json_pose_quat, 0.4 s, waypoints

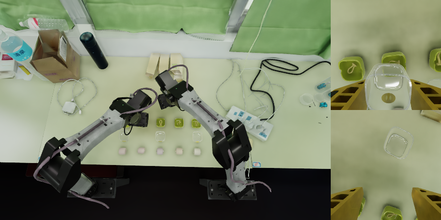R 395 -37 92, 28 10 -96, 35 -94 1, 62. L 300 114 79, 18 -1 -98, -8 -100 -1, 46. Camera 70 -26 903, 32 1 -95, 1 -100 -1
{"right": {"position": [0.395, -0.037, 0.092], "rotation": [0.023, -0.974, -0.174, -0.146], "gripper": 0.062}, "left": {"position": [0.300, 0.114, 0.079], "rotation": [0.000, -0.995, 0.041, -0.089], "gripper": 0.046}}

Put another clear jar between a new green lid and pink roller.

{"right": {"position": [0.448, -0.035, 0.099], "rotation": [0.011, -0.981, -0.043, -0.191], "gripper": 0.068}, "left": {"position": [0.241, 0.099, 0.074], "rotation": [-0.007, -0.995, 0.005, -0.104], "gripper": 0.034}}
